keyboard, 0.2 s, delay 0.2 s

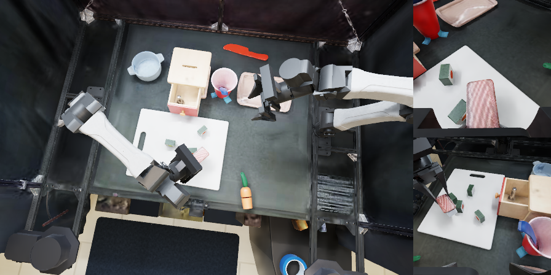R 158 753 278, -79 61 -9, -8 3 100, 74. L -49 879 114, 60 62 51, 62 5 -79, 39. Camera 954, 1 97 23, 100 -1 0

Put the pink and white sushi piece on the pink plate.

R> d1 f12 s3 q3 j1 L> d18 r3 w23 e4 x38
